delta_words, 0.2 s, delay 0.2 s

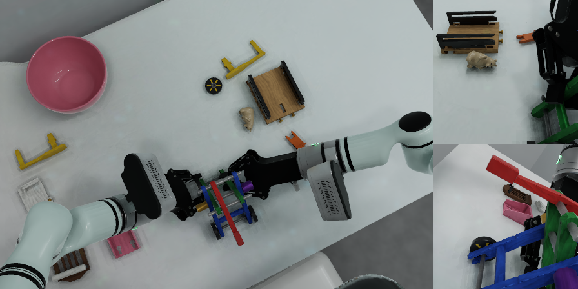R 19 906 152, -90 42 -13, -36 -54 76, 13. L -34 929 143, 61 73 32, 43 4 -90, 32. Camera 949, 0 97 23, 100 0 0

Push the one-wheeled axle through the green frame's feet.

R near 1 open 15 L right 2 away 2 tipaway 0 open 15
